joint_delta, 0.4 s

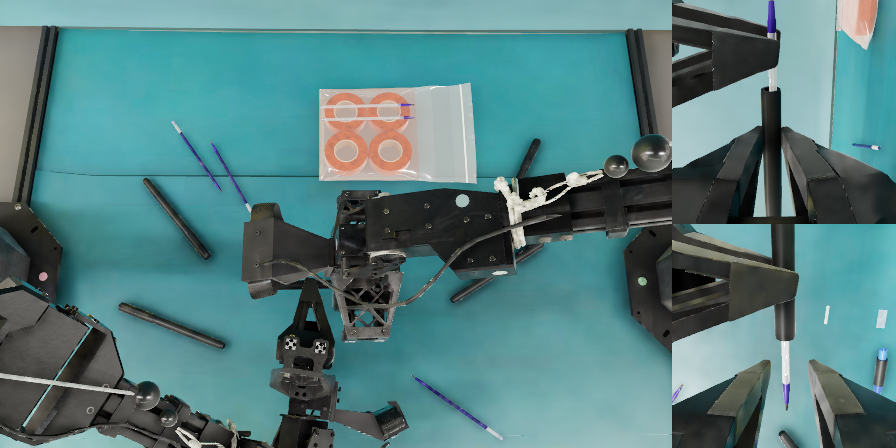R joints 3 17 2 0 64 -1, -17 -11 110, 1 11 -99, 100 4 1, 20. L joints -29 46 -1 74 106 -45, -29 33 103, 99 -12 1, 2 4 -100, 8. Camera -167 7 801, 30 0 -95, 1 -100 0

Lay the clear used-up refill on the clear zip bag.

R503500501500501501499 L500500500500500500492
